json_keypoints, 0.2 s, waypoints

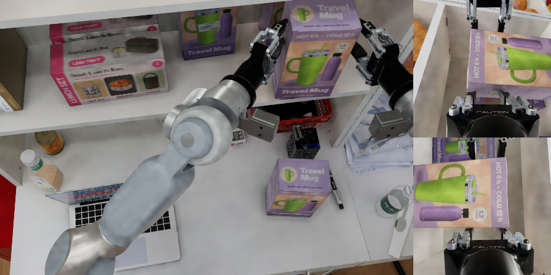R 671 -302 550, 96 21 -17, 18 -1 98, 46. L 679 -164 552, 78 -61 -14, -17 0 -98, 46. Camera 169 40 1172, 44 -5 -90, -11 -99 0
{"right": {"points": [555.1, -326.7, 570.7, 664.8, -301.5, 517.6, 676.5, -301.9, 583.0]}, "left": {"points": [585.9, -91.0, 568.8, 673.7, -164.1, 519.7, 685.2, -164.3, 584.3]}}

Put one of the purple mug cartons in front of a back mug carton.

{"right": {"points": [602.6, -321.9, 565.7, 711.0, -290.9, 513.1, 722.4, -290.8, 577.5]}, "left": {"points": [618.2, -104.0, 564.6, 708.0, -174.8, 515.8, 719.3, -174.7, 580.0]}}
